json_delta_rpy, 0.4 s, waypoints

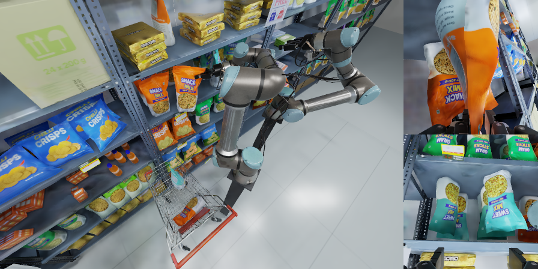R 130 -283 393, 87 -26 -42, 28 96 -1, 79. L 518 50 238, 72 68 -18, -62 73 28, 22. Camera 5 788 844, 32 -50 -81, -84 -54 0

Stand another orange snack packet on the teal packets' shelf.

{"right": {"position": {"x": -0.1, "y": 0.0, "z": -0.2}, "grip": 0.92}, "left": {"position": {"x": 65.1, "y": -2.7, "z": -10.7}, "rotation": {"roll": -8.7, "pitch": -4.8, "yaw": 4.7}, "grip": 0.00}}
